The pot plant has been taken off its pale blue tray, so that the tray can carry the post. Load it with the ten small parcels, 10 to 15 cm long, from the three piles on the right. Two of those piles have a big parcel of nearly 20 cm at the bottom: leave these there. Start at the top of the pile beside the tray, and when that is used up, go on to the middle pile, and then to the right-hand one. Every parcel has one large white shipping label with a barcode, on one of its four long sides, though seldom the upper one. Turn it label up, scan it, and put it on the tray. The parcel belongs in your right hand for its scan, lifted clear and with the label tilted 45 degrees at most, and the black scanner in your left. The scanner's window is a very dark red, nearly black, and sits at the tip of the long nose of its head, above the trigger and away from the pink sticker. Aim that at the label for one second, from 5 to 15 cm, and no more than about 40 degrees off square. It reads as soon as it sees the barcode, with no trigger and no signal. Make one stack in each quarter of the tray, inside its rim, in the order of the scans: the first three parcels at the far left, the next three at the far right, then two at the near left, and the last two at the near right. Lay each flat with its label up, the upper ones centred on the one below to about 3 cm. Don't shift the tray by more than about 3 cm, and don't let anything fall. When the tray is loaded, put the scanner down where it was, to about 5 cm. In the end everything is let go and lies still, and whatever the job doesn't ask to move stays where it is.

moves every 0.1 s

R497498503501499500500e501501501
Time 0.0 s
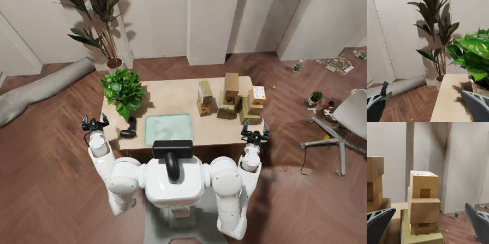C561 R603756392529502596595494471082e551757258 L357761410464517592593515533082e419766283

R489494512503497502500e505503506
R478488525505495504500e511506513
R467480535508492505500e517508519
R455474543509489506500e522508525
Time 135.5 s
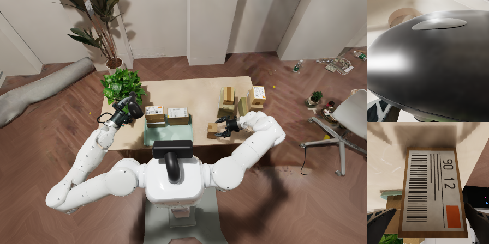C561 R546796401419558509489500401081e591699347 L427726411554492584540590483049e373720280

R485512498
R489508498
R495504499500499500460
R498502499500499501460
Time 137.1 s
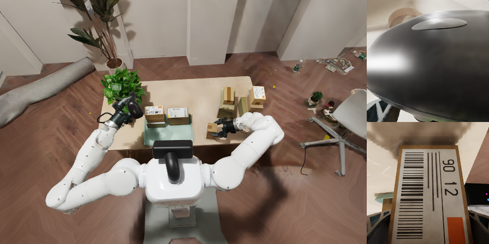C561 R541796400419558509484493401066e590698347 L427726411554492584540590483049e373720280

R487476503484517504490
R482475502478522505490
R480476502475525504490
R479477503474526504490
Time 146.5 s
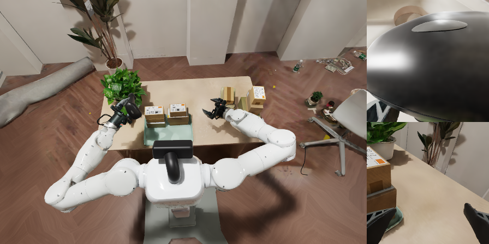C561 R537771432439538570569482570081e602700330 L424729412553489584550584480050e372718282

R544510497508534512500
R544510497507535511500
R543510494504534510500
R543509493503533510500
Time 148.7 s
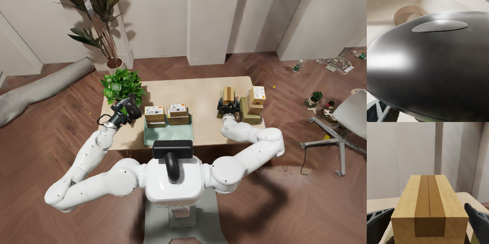C561 R572777449511517598599500489081e596711339 L424729412553489584550584480050e372718282

R501502512
R501502506500500500460
R500500502500500500460
R500500500500500500460
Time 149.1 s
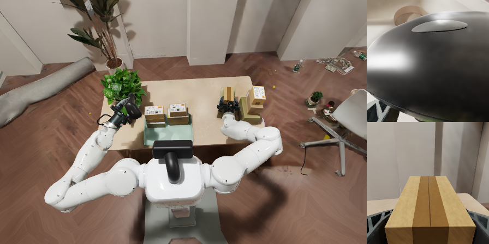C561 R572778452511517598599500489064e595711340 L424729412553489584550584480050e372718282

R500500500500500500460
R500500500500500500460
R500500500500500500460
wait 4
R499497500
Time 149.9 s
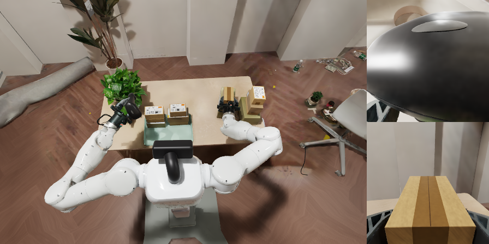C561 R572778452511517598599500489064e595711340 L424729412553489584550584480050e372718282

R499494500
R491488499499499497490
R485483497498498494490
R470482494494494489490
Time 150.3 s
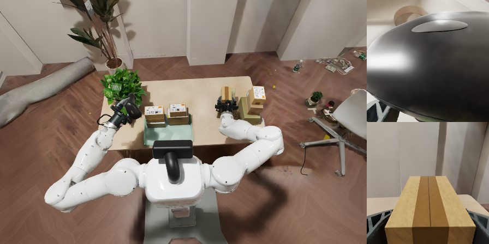C561 R567775450510520597599493492064e595708340 L424729412553489584550584480050e372718282

R462484490491491485490
R457489486489486482490
R458495483486483480490
R465502481483481480490
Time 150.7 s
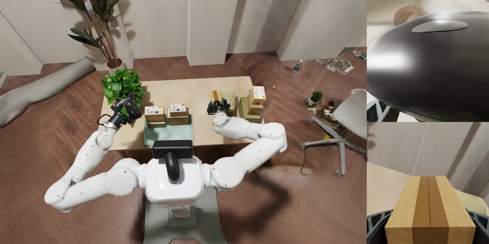C561 R550774442498539592593466517064e596701340 L424729412553489584550584480050e372718282

R470504480482479480490
R481507478481480480490e504484494
R487509478480481481490e501485497
R495511478478483483490
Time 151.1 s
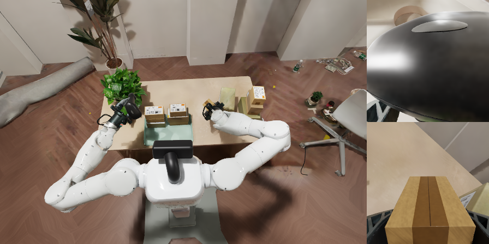C561 R542781431488568572570454555064e596694340 L424729412553489584550584480050e372718282

R499511478477483483490
R507510477476485483490
R512510475475488483490
R521508473473491483490
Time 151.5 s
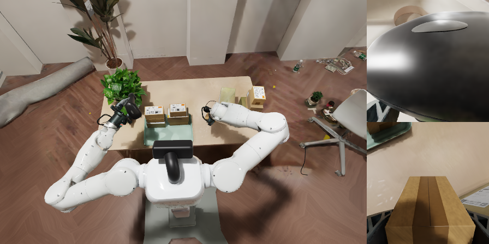C561 R545788418496593537546468583064e590686345 L424729412553489584550584480050e372718282

R527507472472494484490
R534504473475499487490
R537503473477502489490
R533506480483504492490
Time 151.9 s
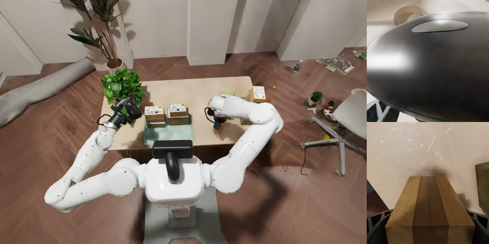C561 R558791405511599501541494591064e581679351 L424729412553489584550584480050e372718282

R527510486488504494490e482494512
R516514492494502497490e486499510
R509514497498501498490
R503510499
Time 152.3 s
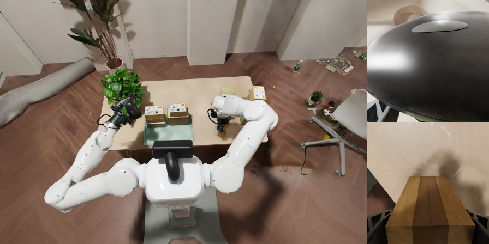C561 R563796402515599493544500590064e577679355 L424729412553489584550584480050e372718282

R501507499
R500503501e494498503
Re494497503
R502498502
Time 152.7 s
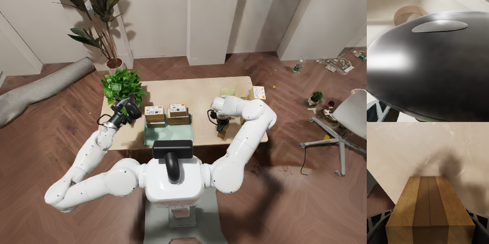C561 R563798401515599492544500590064e576679356 L424729412553489584550584480050e372718282

R502499502
R502499502
R502499501
hold
hold
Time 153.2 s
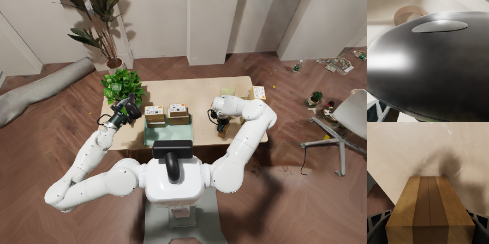C561 R563797402515599493544500590064e576679356 L424729412553489584550584480050e372718282

hold
hold
R500500500500500500518
R500500500500500500518
R500500500500500500515
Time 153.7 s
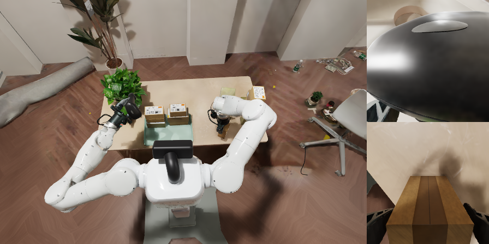C561 R564797402515599493544500590079e576679356 L424729412553489584550584480050e372718282

hold
hold
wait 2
R499496500
R498492500
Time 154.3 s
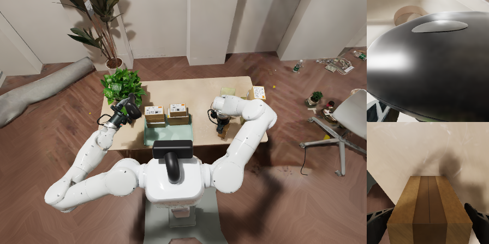C561 R563797402515599493544500590081e576679356 L424729412553489584550584480050e372718282

R497483501
R497477501500499500500
R498474502501491500500e495475492
R499474501502484501500e496473489
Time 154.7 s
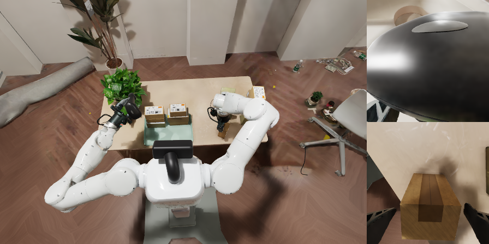C561 R562788402515599495536499593081e576671352 L424729412553489584550584480050e372718282

R502479499505474501500
R504485497507466502500
R506491494508462503500
R507492495510461504500
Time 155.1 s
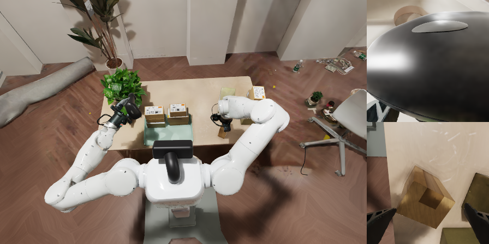C561 R564783402512599511492490599081e579663345 L424729412553489584550584480050e372718282

R507495495510462505500
R508497496511462505500
R508499497513463504500
R508500496514464503500
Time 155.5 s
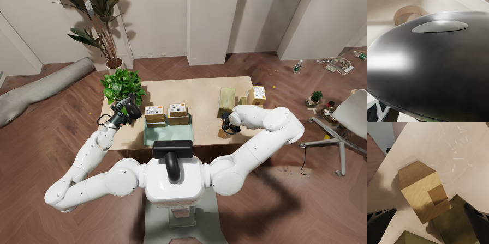C561 R566782402493595530439473574081e587661333 L424729412553489584550584480050e372718282

R508502496514466502500
R509503497515467502500
R510504498517467501500e518516484
R511505498518468500500
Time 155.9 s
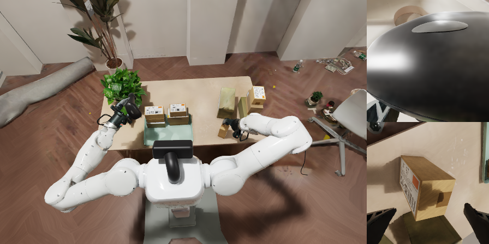C561 R568783401469585543411458517081e595666326 L424729412553489584550584480050e372718282

R511506498520468500500
R512507497521468499500
R512509494522468498500
R512509494523468498500
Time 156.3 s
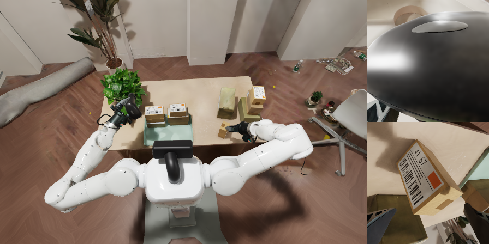C561 R571784400446569547417464458081e600676324 L424729412553489584550584480050e372718282

R511510493523468497500
R512510492524469495500e504530511
R510509492521472494500e500524514
R509510491517475493500
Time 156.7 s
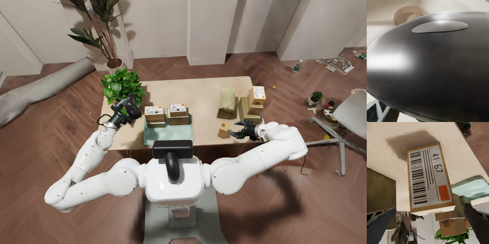C561 R574785397429558541444490418081e602686327 L424729412553489584550584480050e372718282

R506506494512483495500
R505505495506490497500
R502503498503495499500
R501502500
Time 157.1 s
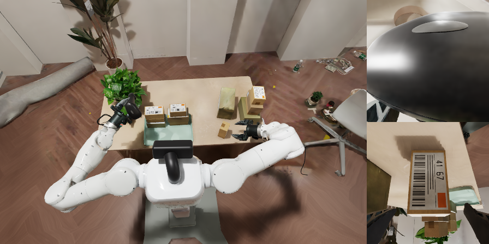C561 R576786396426557537456500410081e602690329 L424729412553489584550584480050e372718282

hold
hold
hold
R496502503
R493505504
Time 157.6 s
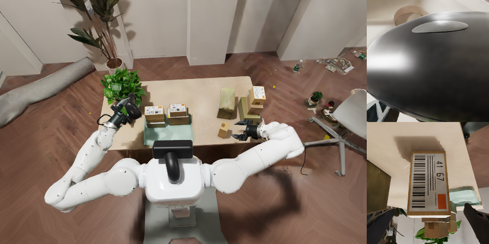C561 R575787396426557537456500410081e601690330 L424729412553489584550584480050e372718282

R486510507499499500500
R482514508
R480515509
R480516508
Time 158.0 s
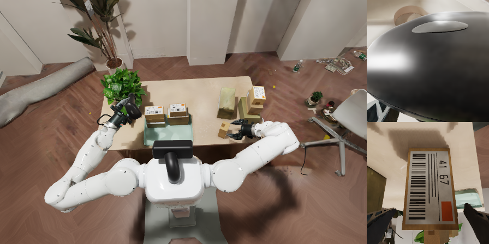C561 R569791399426557536456500410081e599692335 L424729412553489584550584480050e372718282

R480516508e495511510
R481515507e496512509
R487511505
R491508503
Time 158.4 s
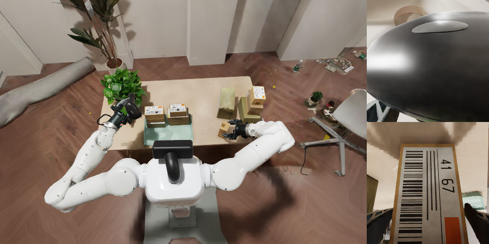C561 R562797402426557535457499410081e597696339 L424729412553489584550584480050e372718282

R496504502500499500460
R499501502500499500460
R500501501500500500460
R500501501500501500460
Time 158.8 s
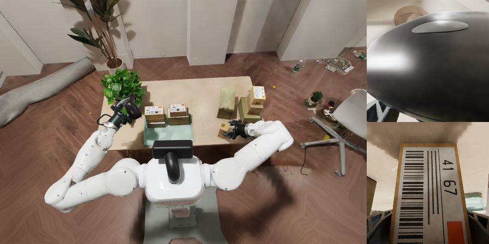C561 R561797403426557535457499410064e596696340 L424729412553489584550584480050e372718282

R500500501500501500460
R500500500500500500460
R500500500
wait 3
R499497500
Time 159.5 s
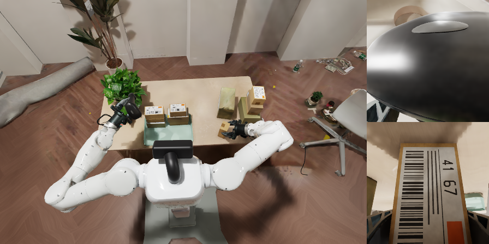C561 R561797403426557535457499410064e596696339 L424729412553489584550584480050e372718282

R499494500499501500490
R494486501496505503490
R490481502492509505490
R481477503486516508490
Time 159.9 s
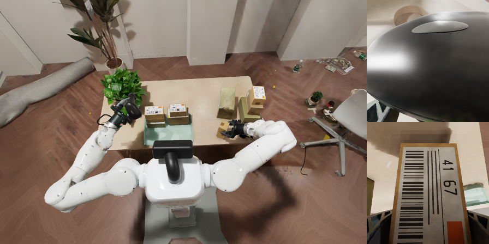C561 R559794402427558536451491413064e598693337 L424729412553489584550584480050e372718282

R474475504481521511490
R469476503478523512490
R468479503477524511490
R468482502477524510490
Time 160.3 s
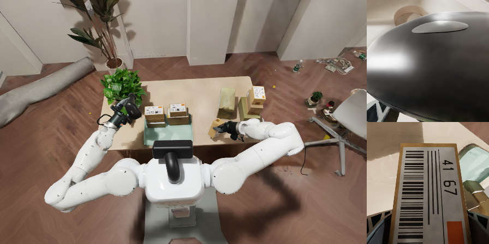C561 R547787403433562541427454449064e600685331 L424729412553489584550584480050e372718282

R469483501477523509490
R471485500477522509490
R471486499478521509490
R471488499478521508490
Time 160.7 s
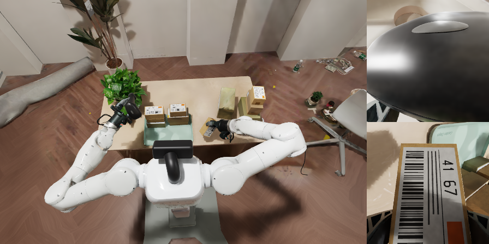C561 R538783403438568540424436491064e600681329 L424729412553489584550584480050e372718282

R471489499478521508490
R472490498478522508490e497496504 L505500501
R472491497478522507490e495496506 L509501502
R472491497479523507490 L521501503500499501490
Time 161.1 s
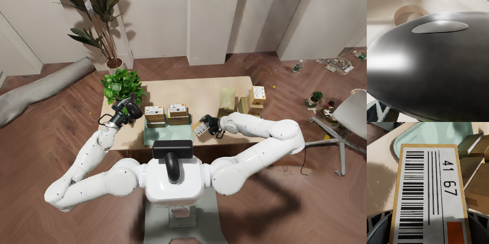C561 R528780402444574537437433539064e598679331 L425730412552489585550584480050e372718283

R472493496479523506490 L529502505
R472494495479524506490 L543503505499500500490
R472493495479524506490 L549505507
R471492493478525505490 L556507506498501501490
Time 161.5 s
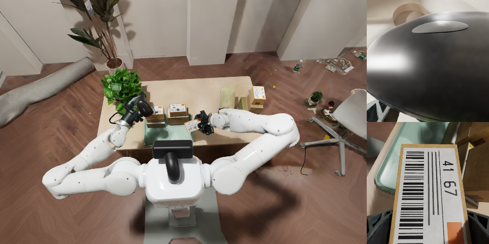C561 R516777401451581531470451582064e593677337 L440731416550491586549585481050e370714296

R470491494478527504490 L557509509498498501490e522572514
R468490493477527503490 L563504508e531578517
R468490493477527503490 L558500508499500498490
R472489495479525503490e484505519 L544501507
